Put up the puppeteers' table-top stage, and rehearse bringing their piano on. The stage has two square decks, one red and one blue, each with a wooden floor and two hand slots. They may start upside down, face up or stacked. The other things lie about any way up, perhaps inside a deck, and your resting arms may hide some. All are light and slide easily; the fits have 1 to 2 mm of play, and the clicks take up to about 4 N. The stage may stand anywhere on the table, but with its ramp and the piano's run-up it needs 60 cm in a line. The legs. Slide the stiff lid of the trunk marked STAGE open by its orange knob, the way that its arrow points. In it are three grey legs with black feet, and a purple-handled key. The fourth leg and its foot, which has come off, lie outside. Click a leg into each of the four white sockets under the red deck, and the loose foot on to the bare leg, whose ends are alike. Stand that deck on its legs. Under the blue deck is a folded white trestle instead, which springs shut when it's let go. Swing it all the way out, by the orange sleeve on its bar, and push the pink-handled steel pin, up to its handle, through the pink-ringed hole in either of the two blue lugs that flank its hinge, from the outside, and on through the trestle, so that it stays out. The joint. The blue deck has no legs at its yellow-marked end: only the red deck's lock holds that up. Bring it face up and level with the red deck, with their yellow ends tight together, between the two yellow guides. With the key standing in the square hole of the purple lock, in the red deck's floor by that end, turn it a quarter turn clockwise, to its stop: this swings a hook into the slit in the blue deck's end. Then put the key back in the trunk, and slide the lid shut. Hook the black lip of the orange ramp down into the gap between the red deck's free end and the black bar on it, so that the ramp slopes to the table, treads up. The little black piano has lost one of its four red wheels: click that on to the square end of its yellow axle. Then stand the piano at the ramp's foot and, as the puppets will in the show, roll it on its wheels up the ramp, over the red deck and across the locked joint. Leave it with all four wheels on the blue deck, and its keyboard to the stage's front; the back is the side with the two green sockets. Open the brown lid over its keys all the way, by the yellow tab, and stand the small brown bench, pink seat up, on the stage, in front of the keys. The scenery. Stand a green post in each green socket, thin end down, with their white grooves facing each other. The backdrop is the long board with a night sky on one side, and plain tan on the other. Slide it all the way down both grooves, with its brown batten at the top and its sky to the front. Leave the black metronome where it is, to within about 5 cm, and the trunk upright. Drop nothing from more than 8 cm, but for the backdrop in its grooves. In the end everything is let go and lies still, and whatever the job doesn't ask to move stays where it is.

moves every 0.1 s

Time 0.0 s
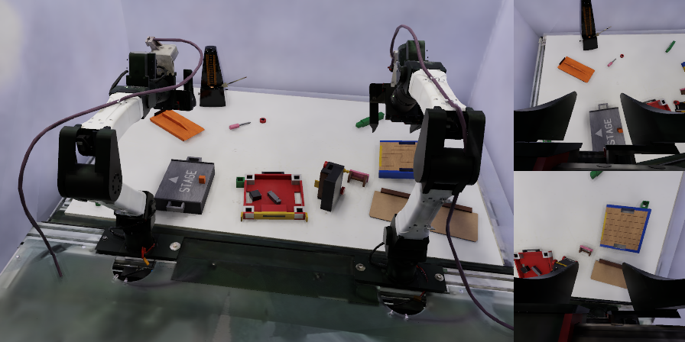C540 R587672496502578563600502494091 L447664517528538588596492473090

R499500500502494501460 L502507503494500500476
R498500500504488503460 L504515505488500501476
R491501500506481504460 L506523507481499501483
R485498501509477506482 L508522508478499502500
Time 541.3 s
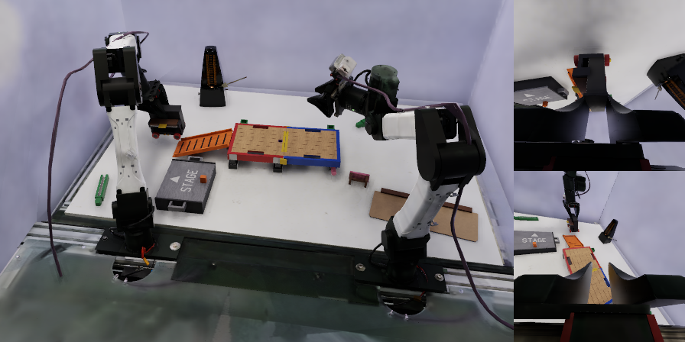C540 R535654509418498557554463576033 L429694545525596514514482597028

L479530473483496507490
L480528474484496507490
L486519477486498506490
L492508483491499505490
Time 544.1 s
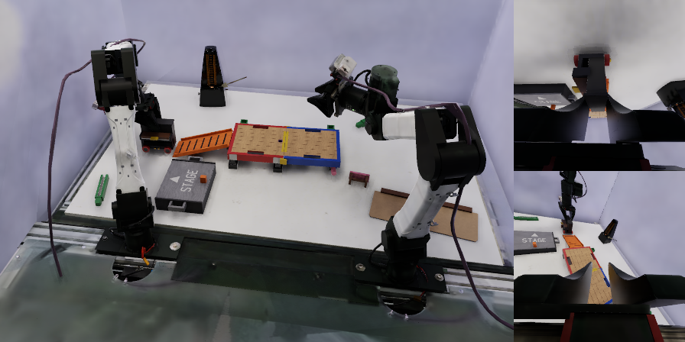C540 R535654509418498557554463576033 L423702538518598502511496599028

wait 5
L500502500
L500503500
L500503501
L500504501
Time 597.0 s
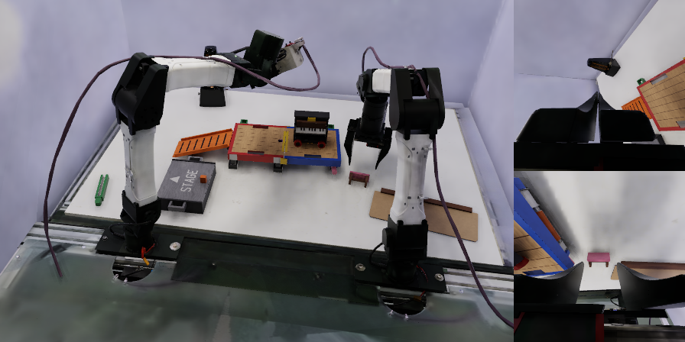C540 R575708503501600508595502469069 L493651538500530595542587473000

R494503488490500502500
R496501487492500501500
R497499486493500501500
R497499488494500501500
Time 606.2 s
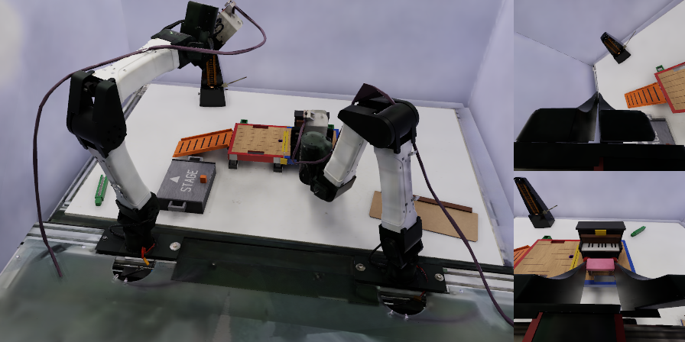C540 R538693511508500600600502492056 L459638532497535594569568477000

R498497502
R499499501
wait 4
R501503502
R501505503
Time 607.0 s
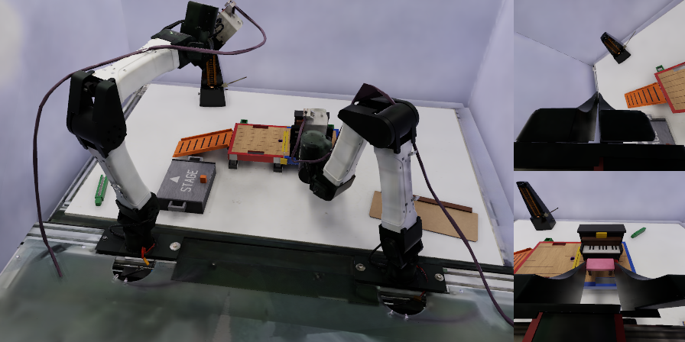C540 R537692512509500600600502491056 L459638532497535594569568477000

R502508504
R501509505
R500507504
R499504504
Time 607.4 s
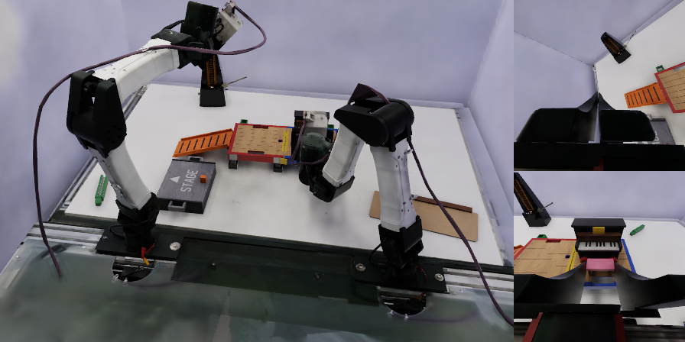C540 R539695513510501599599500490056 L459638532497535594569568477000

R498502502502498502490
R497502502502498502490
R497501501502498502490
R497500501502498502490
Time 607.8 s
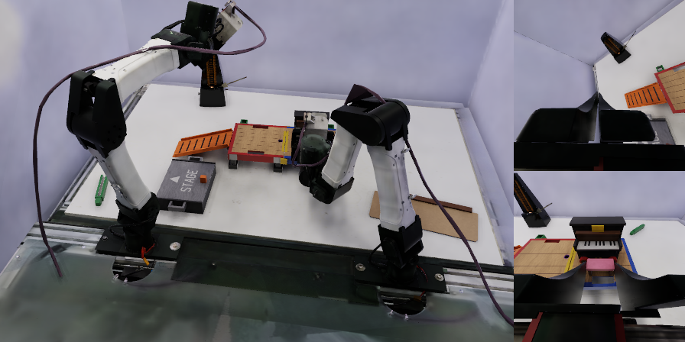C540 R539697513511500599599502489056 L459638532497535594569568477000

R497500500
R497500500
R497500500
R497500500
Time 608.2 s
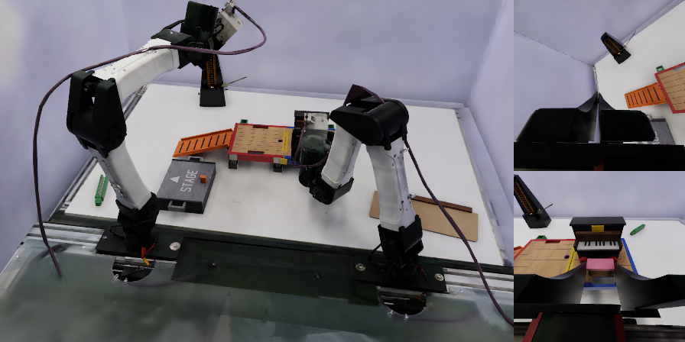C540 R539697513511500599599502489056 L459638532497535594570568477000

R497500500
R498500500
hold
hold
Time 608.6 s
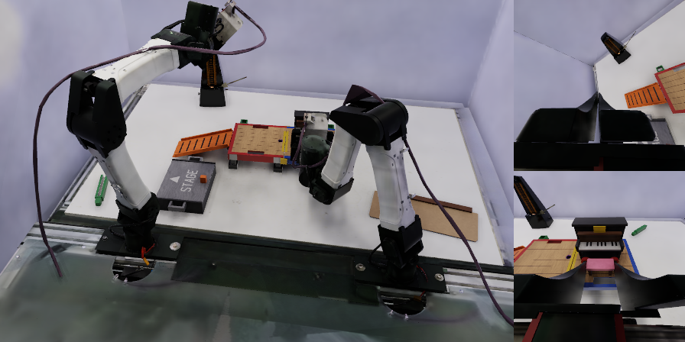C540 R538696514509499600600503491056 L459638532497535594570568477000

hold
hold
hold
hold
R501501499499500499516
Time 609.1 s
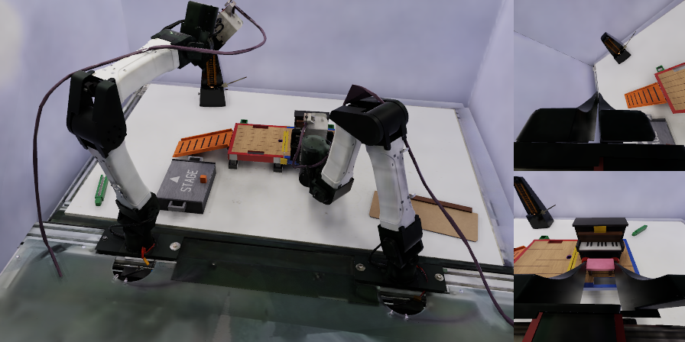C540 R538696514509499600600503491056 L459638532497535594570568477000

R501501499499500499516
R501501499499500499514
hold
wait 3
R500501500
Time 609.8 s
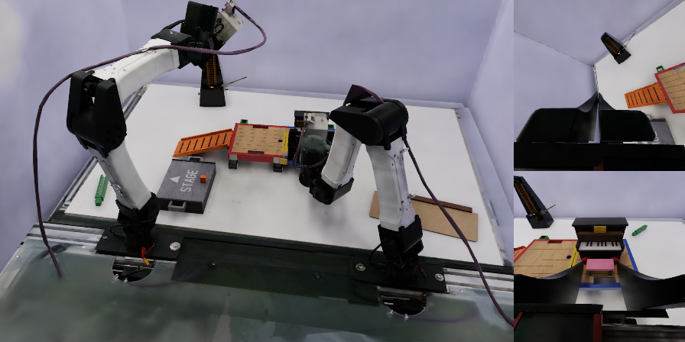C540 R538696514509499600600503491070 L459638532497535594570568477000

R500500500500500500500
R498499491
R496498481
R495489469
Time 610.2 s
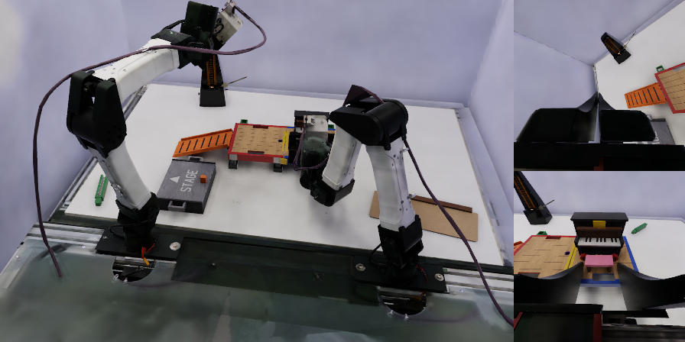C540 R539698512508501600600501492070 L459638532497535594570568477000

R494476461502500502500
R502450474504501504500
R512436490503503503500
R523438509498510503500
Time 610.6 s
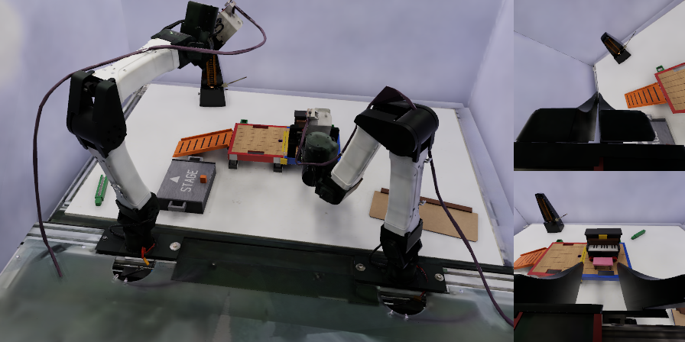C540 R537682503505496600600507495070 L459638532497535594570568477000

R528449521491515501500
R529466534485519501500
R531481538481520501500
R533496537480520501500
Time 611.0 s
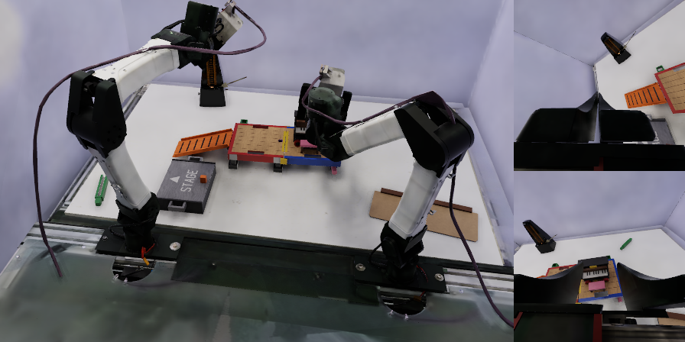C540 R546664515522503597597513478070 L459638532497535594570568477000

R533504533481519501500
R530509532483517502500
R529513532484516502500
R529512533486516503500
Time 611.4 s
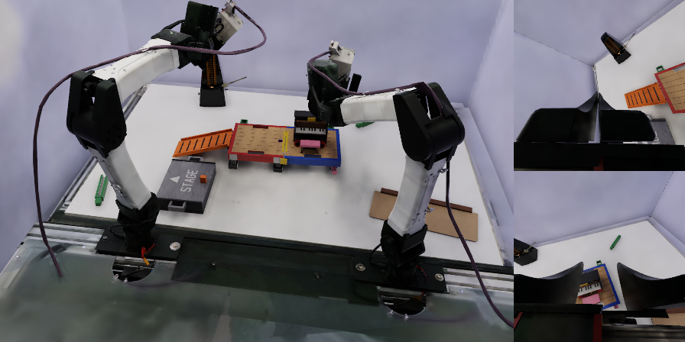C540 R554663525536515592592511462070 L459638532497535594570568477000

R528508534488516504500
R519508523491512503500
R519511523491511503500
R520513524491512503500
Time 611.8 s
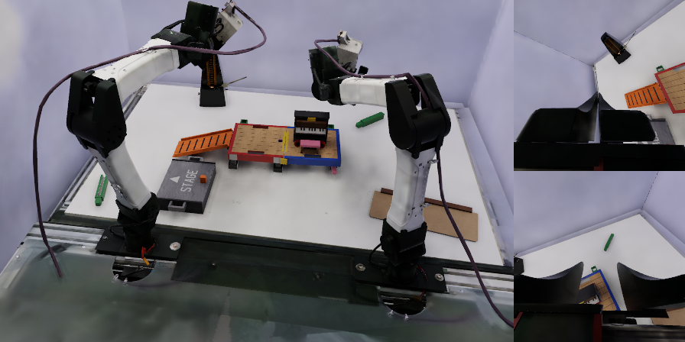C540 R562664534547525585586510450070 L459638532497535594570568477000

R524512534491514504500
R519511525493511503500
R519517522492511503500
R518520522492512503500
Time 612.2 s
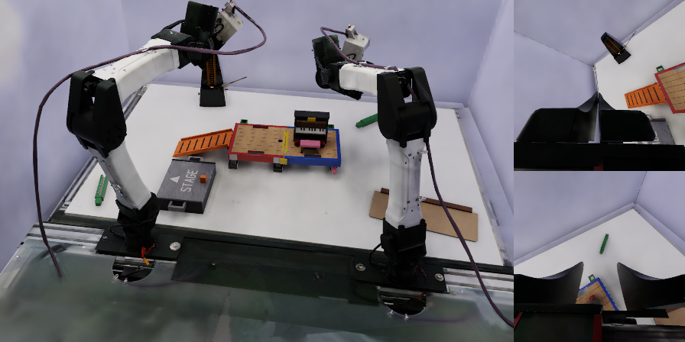C540 R569667544556534576578509438070 L459638532497535594570568477000

R520521531492514504500
R518519523494511503500
R519526517492512502500
R517529515491512503500
